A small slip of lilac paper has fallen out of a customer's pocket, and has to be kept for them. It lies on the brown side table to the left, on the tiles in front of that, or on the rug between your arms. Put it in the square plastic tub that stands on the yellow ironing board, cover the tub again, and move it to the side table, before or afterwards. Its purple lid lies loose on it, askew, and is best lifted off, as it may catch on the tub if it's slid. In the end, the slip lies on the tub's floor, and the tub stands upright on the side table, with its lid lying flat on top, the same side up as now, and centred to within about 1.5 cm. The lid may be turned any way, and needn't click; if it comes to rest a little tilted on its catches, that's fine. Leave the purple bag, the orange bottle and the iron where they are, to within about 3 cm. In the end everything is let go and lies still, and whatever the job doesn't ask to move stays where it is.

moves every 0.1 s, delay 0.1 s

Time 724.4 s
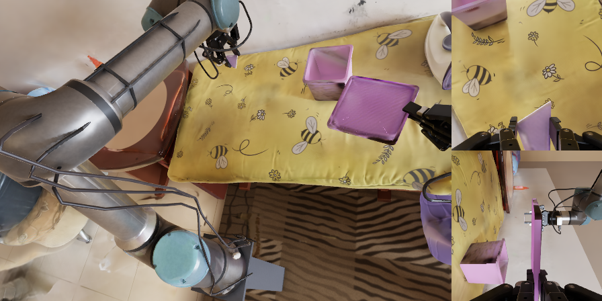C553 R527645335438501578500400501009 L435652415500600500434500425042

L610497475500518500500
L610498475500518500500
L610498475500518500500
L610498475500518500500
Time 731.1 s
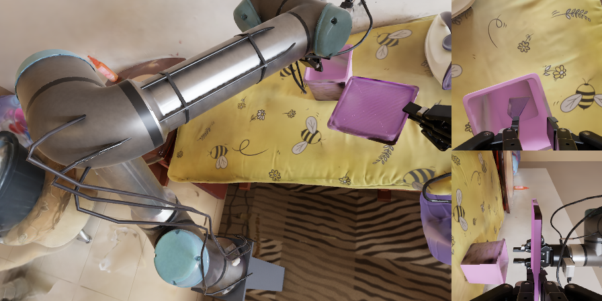C553 R527645335438501578500400501009 L494660391500600500443500418037

L495501483500473500500
L497501489500482500500
L498501493500489500500
L499501496500495500500
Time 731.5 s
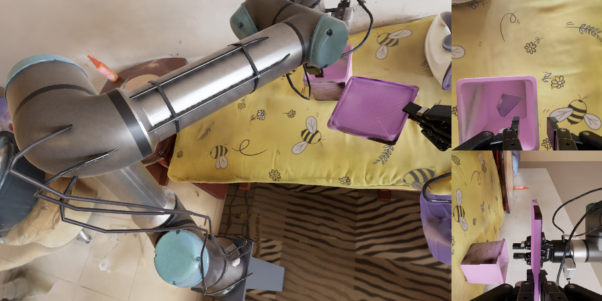C553 R527645335438501578500400501009 L493660387500600500465500406037

L499501498
L500501498
hold
hold
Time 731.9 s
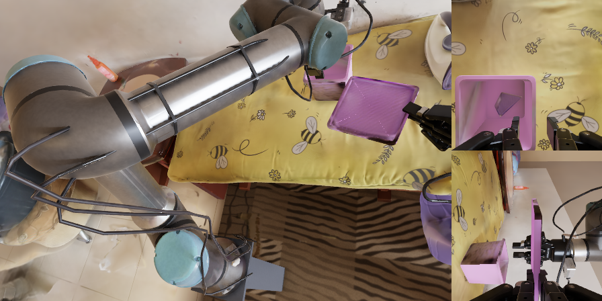C553 R527645335438501578500400501009 L492660386500600500468500405037

hold
L500505500
L500510500
L499520499500499500500
L499530499
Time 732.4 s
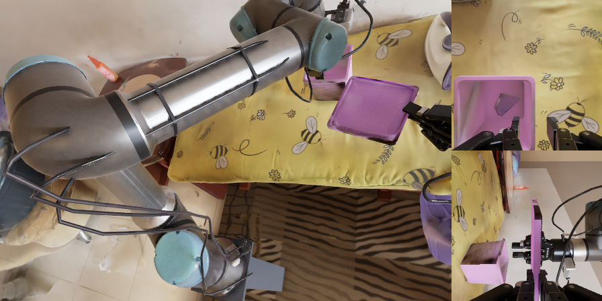C553 R527645335438501578500400501009 L492661386500600500468500405037

L499534499
L499534499
L500529500
L500523500
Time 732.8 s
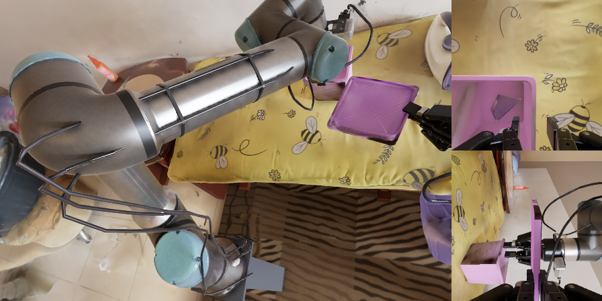C553 R527645335438501578500400501009 L492668386500600500468500405037

L500516500500500500463
L500510500500500500463
L500506500500500500463
L500504500
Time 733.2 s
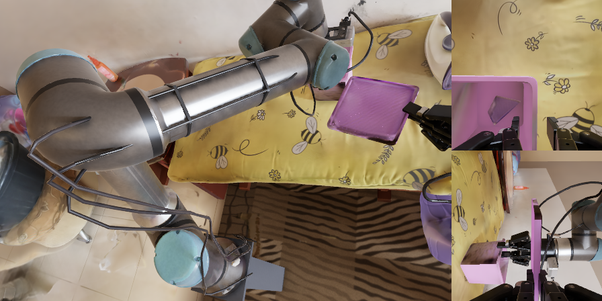C553 R527645335438501578500400501009 L492672386500600500469500405032

L500502500500500501473
L500502500500500501489
L499501500500500501495
L499501500500500501495
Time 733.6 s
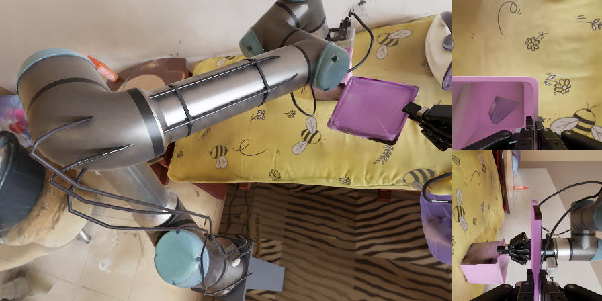C553 R527645335438501578500400501009 L492673386500600500469500405005

L499501500500500500495
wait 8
L499491500
L499482500
L498461500
L498441501
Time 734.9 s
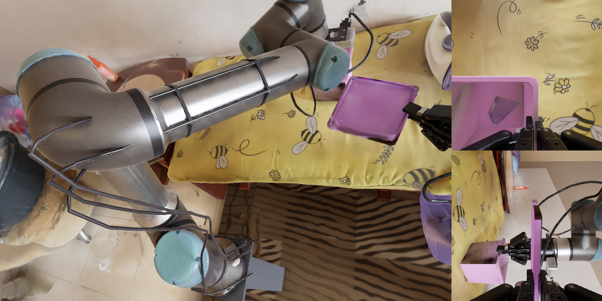C553 R527645335438501578500400501009 L492672386500600500469500405005

L487427502500499500495
L475419502500498500496
L450431502501495500496
L430444502501493500496
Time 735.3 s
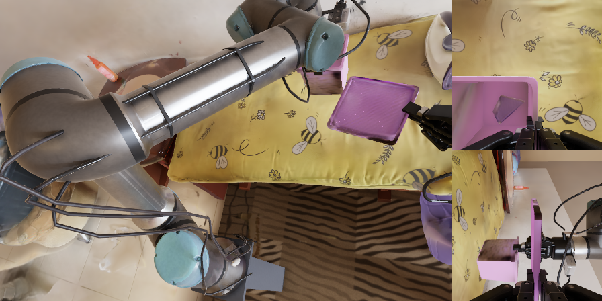C553 R527645335438501578500400501009 L490657386500600500469499405004

L411462502501492500496
L399478502501491500496
L392488502501490500496
L388493502501490500496
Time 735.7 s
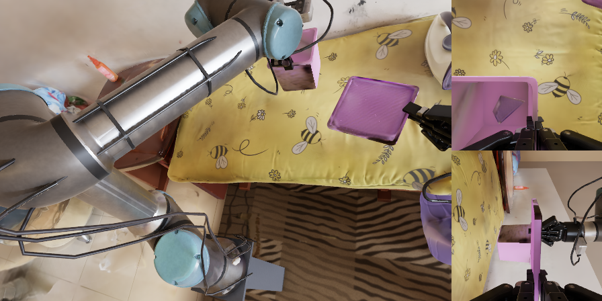C553 R527645335438501578500400501009 L471647387500600500475500403004

L386496501501489500496
L386497501501489500496
L386498501501489500496
L386498501501490500496
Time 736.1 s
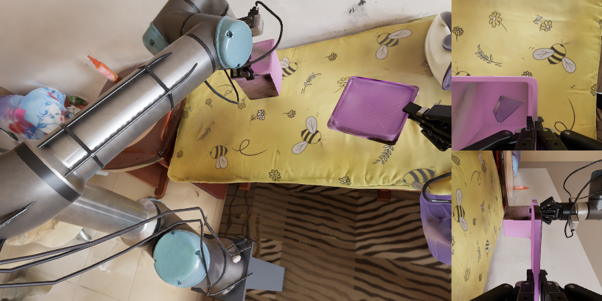C553 R527645335438501578500400501009 L444646388500600501484501401004

L386498501502490500496
L386498501502490500496
L386498501502490500496
L386498501501489500496
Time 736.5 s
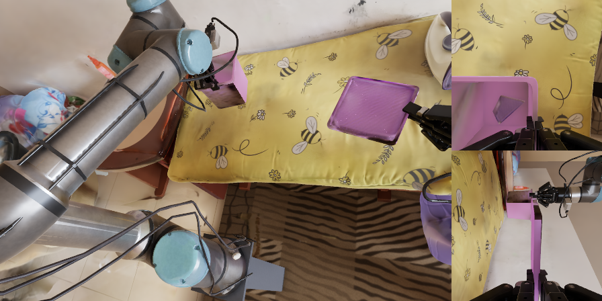C553 R527645335438501578500400501009 L417646388499600502492502400004

L385498501501489500496
L385498501501489500496
L385499501501489500496
L386498502501490500496
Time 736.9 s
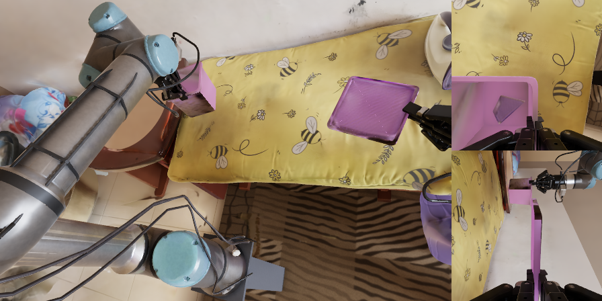C553 R527645335438501578500400501009 L390646389499600502501502400004

L386498501502490500496
L386498501502490500496
L386497501502490500496
L386497501501489500496
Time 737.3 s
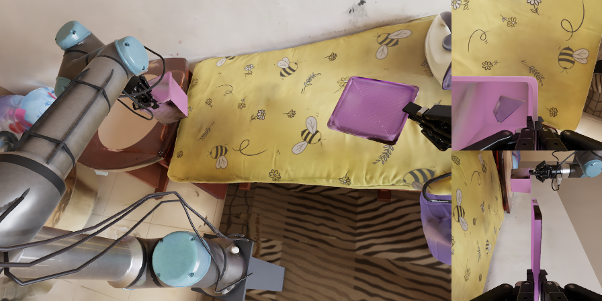C553 R527645335438501578500400501009 L362646390499600503510503401004

L392504502501490500496
L399511502501491500496
L423520501501493500496
L446526500501495500496
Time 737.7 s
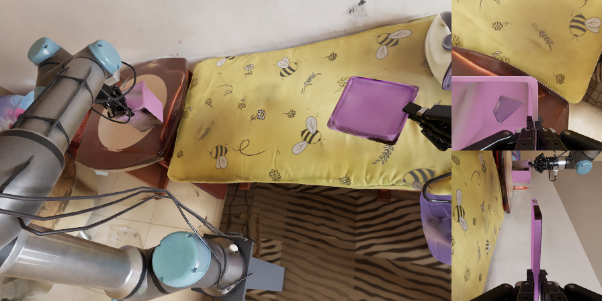C553 R527645335438501578500400501009 L337647391499600503518503402004

L467524500501497500496
L482520500
L491514500
L496509500
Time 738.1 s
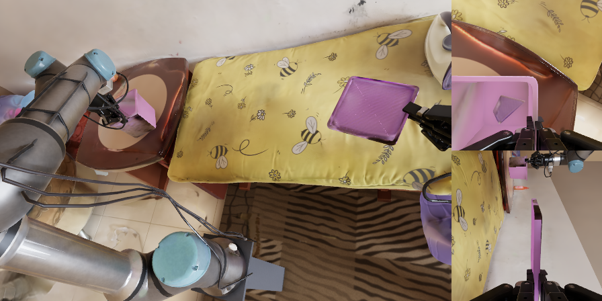C553 R527645335438501578500400501009 L327653391499600504521504402004

L498504500
L499502500
hold
hold
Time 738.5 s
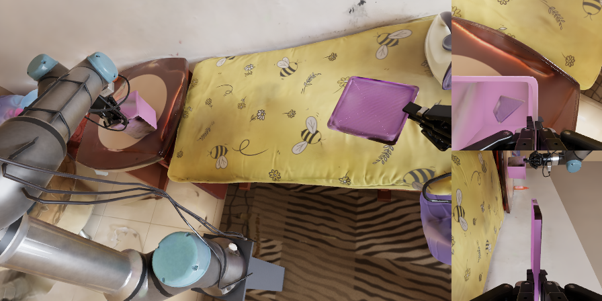C553 R527645335438501578500400501009 L326655391499600504521504402004

hold
L500499500
L500501500
hold
L500502500
L500503500
L500503499
L500504499
L500504499
L500504500
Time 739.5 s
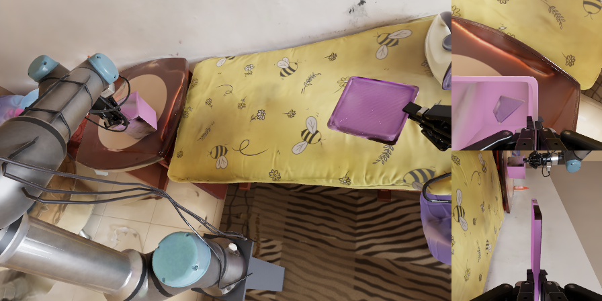C553 R527645335438501578500400501009 L326655391499600504521504402004

L500504500
L500504500
L500505500
L500505500
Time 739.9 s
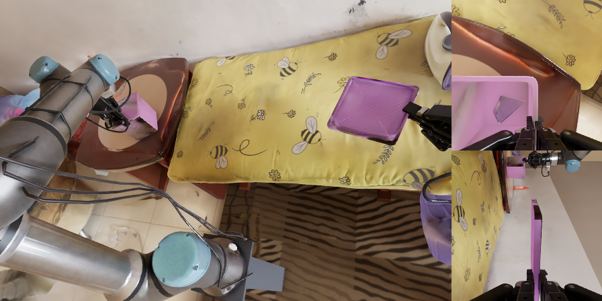C553 R527645335438501578500400501009 L326656391499600504521504402004

L500505500
L500505500
L500500500
hold
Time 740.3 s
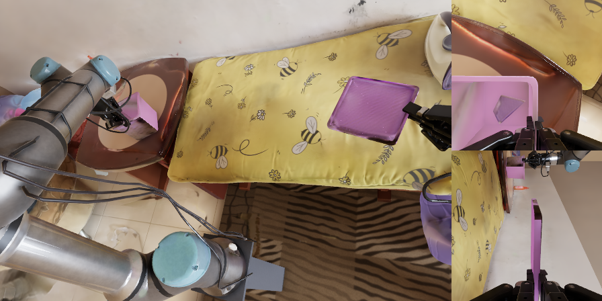C553 R527645335438501578500400501009 L326657391499600505521505402004

L500499499
L500498499
L500497499
L500496500
L500496501
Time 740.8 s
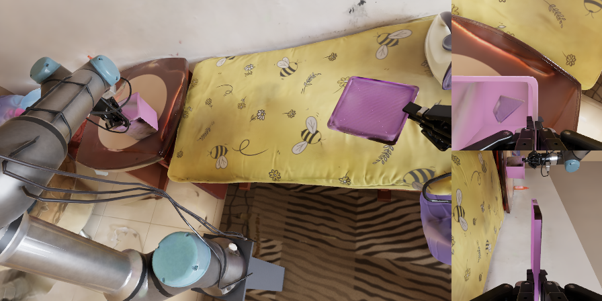C553 R527645335438501578500400501009 L326657391499600504521504402004

L500496501
L500497501
L500498501
L500498501
R491497503500499500491 L500498501501500500532
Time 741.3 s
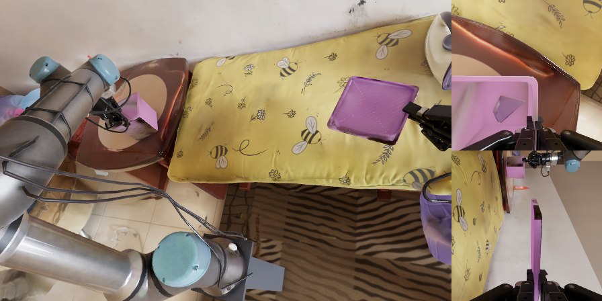C553 R527645335438501578500400501009 L326657391499600504521504402004

R481493507500498500491 L500498501501500500532
R458485514500495500491 L500491501501500500532
R438477521500492500491 L500483500500500500532
R421472526500490500491 L504464496497499497524
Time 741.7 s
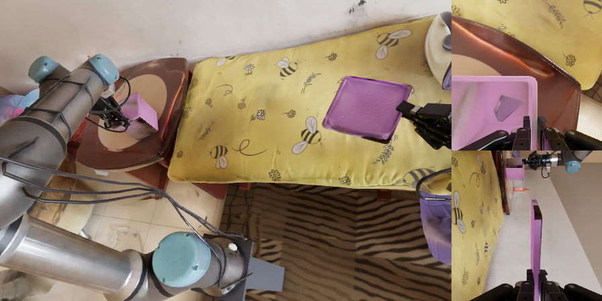C553 R523644337437501577500400501009 L326655391499600505521505402020

R410469529500488500491 L509447492494498494508
R404469532501487500491 L519444484486496486500
R400469533501486500491 L529446478479494479500
R399472534501485500491 L536454476474492473500
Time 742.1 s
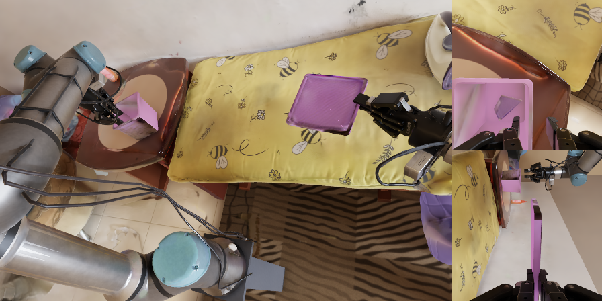C553 R504638344430501571500400501009 L328645389504600500523499403036

R398474535501484500491 L540462476470490469500
R398477536500483500491 L542468481469488467500
R398480538500482500491 L541472486468486467500
R398484539500481500491 L540476493468484467500
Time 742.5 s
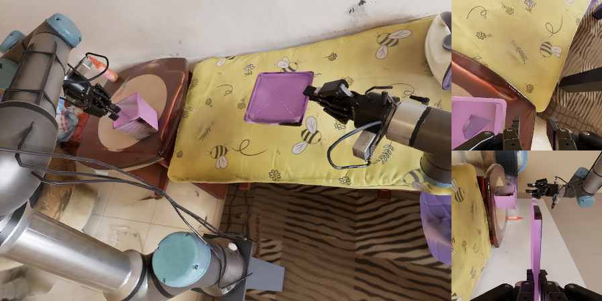C553 R480631353421500562500400500009 L337635384528594478526471408036

R398486539500480500491 L539480498467483468500
R399490540500479500491 L537484504467482469500
R399492541500479500491 L536486508466482470500
R400495541500478500491 L534489512466481471500
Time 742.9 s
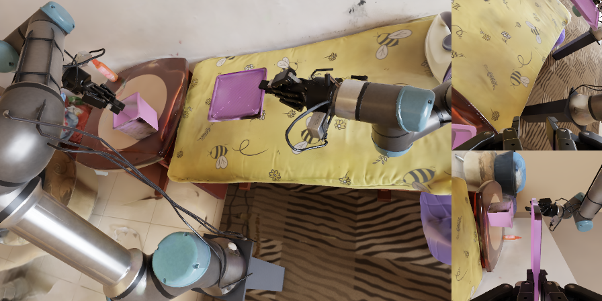C553 R456628363412500548500400500009 L347630383555574461526441423036

R400497542500477500491 L532491515465480472500
R401498542500477500491 L530494517465479473500
R401499542500477500491 L529495519464478474500
R409500538500479500491 L527497521463477476500
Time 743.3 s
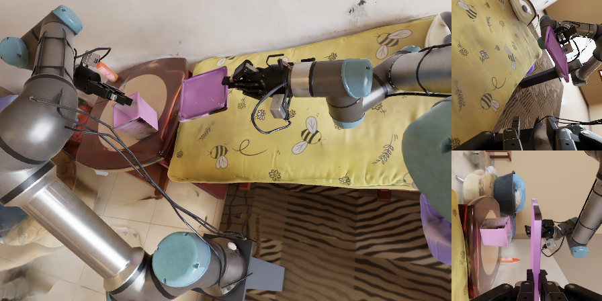C553 R432627374405500531500400500009 L355627386576547454519417448036

R417501534500480500491 L526498522463477477500
R434501526500484500491 L522499520465479480500
R449501520500488500491 L519500518468481483500
R467501512500492500491 L515500515474485487500
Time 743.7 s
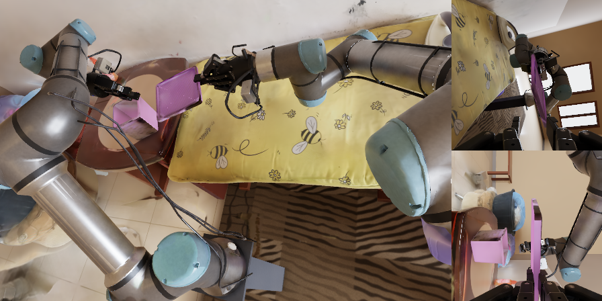C553 R412627384401500515500400500009 L361626390590518460509403478036

R480501506500495500491 L511501511479488490500
R489501503 L507502507486492493500
R494502501 L504502504491495496500
R497502500 L502502502495497498500
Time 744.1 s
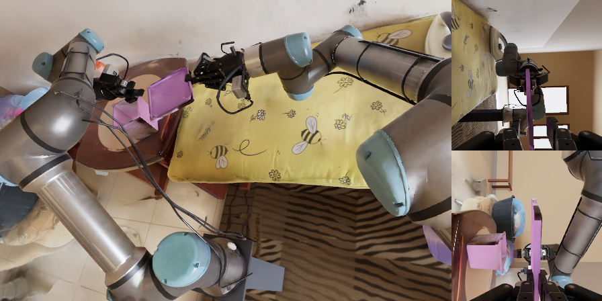C553 R406627386401500510500400500009 L364626393595503468502400496036

R498502499 L501502501497499499500
R499501499 L500502500
L500503500
L500502500
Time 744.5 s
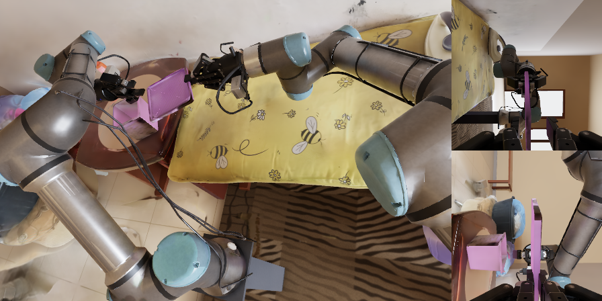C553 R405627386400500509500400500009 L365626394595501470501400499036

hold
hold
hold
hold
hold
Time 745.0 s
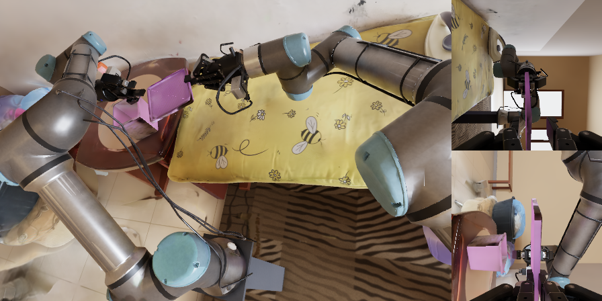C553 R405627386400500509500400500009 L365626394595501470500400500036

hold
hold
hold
hold
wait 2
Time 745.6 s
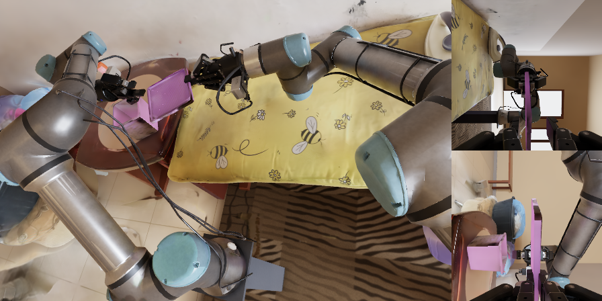C553 R405627386400500509500400500009 L365626394595500470500400500036

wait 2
L505501497
L509502495
L520502490499499499500
L530503486
L533502486499499499494
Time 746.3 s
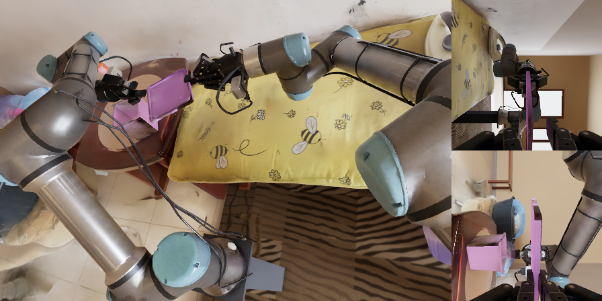C553 R405627386400500509500400500009 L367627392595500470500400500036

L534502487499500499494
L529501490500500500494
L523501492
L515500495500500500467
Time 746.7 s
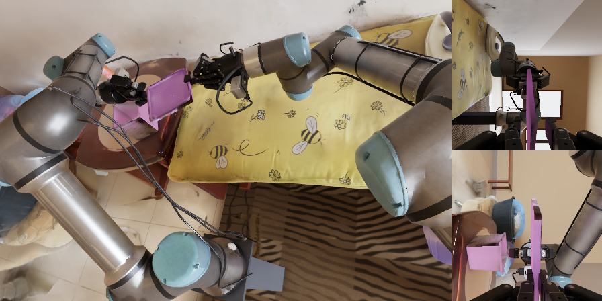C553 R405627386400500509500400500009 L374627389595500470500400500031

L509500497500500500470
L505500499500500500470
L503500500500500500470
L501500500500499500480
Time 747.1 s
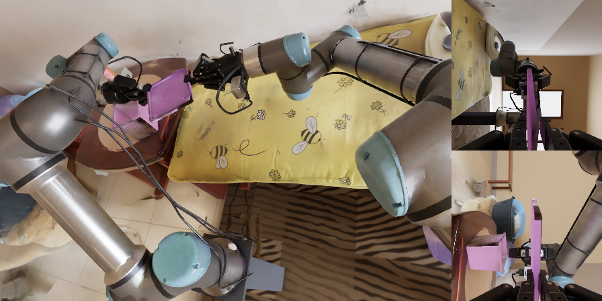C553 R405627386400500509500400500009 L377627388595500470500400500015

L501500500500499500490
L501500500500500500490
L500500500500500500490
hold
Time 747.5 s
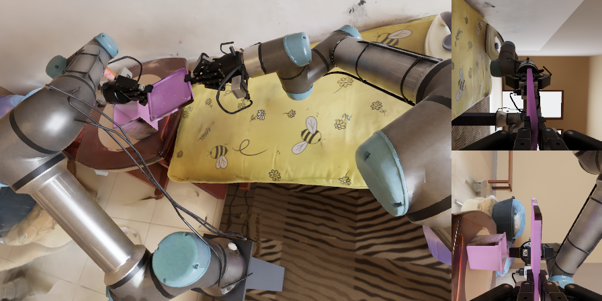C553 R406627386400500510500400500009 L377627388595500470500400500010

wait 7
R499501499500500500531
R499501499500500500531
R499501499500500500531
R499501499500500500531
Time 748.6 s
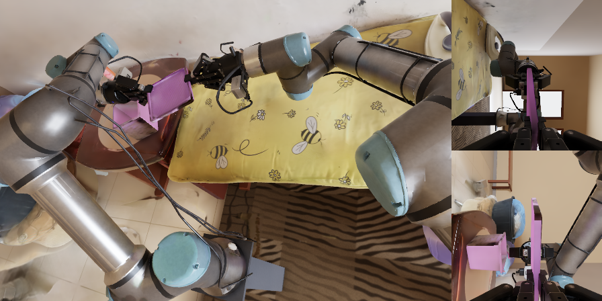C553 R405627386400500510500400500015 L377627388595500470500400500010

R500501500500500500519
hold
hold
hold
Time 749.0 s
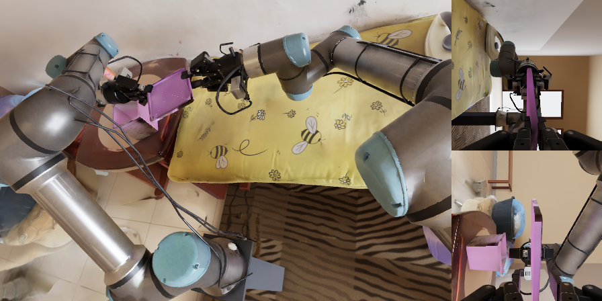C553 R405627386400500509500400500040 L377627388595500470500400500010

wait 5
R506500500 L494500502
R512500500 L487500504
R525499499 L468501508500497500490
R537496498 L451502511499495500490
R545495496 L431505513499486500490
R551496495 L417508514499479500490
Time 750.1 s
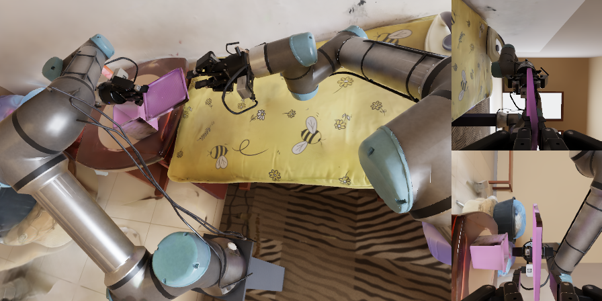C553 R410628386400500509500400500040 L371627390596500472500400500010

R550496495 L407511513500472500490
R547496495 L400512513500468500490
R538496496 L397513512500465500490
R530496497 L395513512500464500490
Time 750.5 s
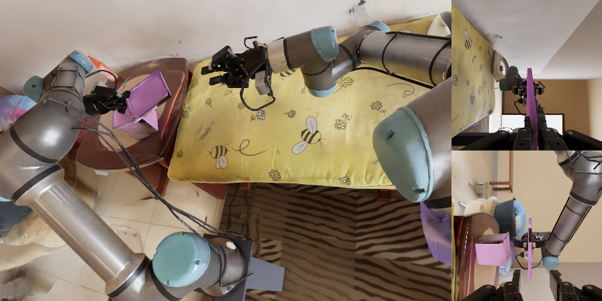C553 R422628384400500509500400500040 L350630394600500492500400500010

R520496498 L394514512500463500490
R512496499 L394514512500463500490
R507496500 L402521511500466500490
R503496500 L410527509500469500490
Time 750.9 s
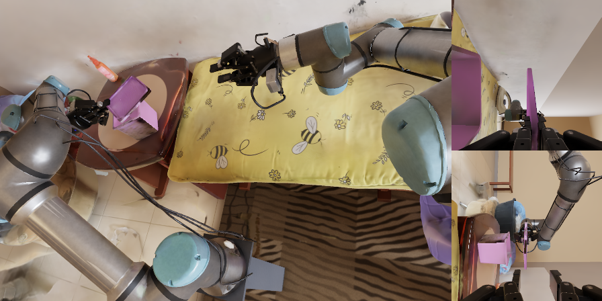C553 R427628384400500509500400500040 L325633397597500523500400500010

R502496500 L432533506500477500490
R501496500 L452536504500484500490
R501497500 L471532502500490500490
R501498500 L484527501500495500490
